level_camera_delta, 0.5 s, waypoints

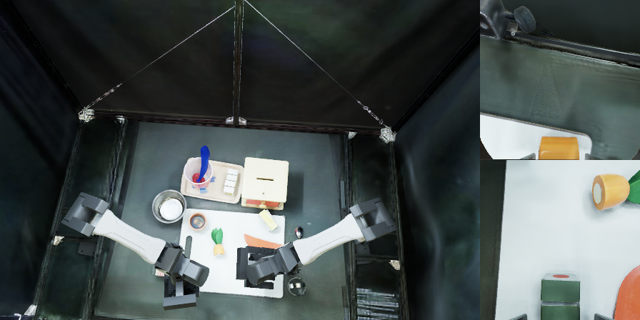R 102 1289 130, -43 90 2, 4 0 100, 74. L -153 1290 97, 5 91 -42, -99 -1 -12, 55. Camera 1324, 2 93 38, 100 -2 0

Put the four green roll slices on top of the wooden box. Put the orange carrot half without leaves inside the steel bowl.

R500500499500500500455 L500499500499500499467
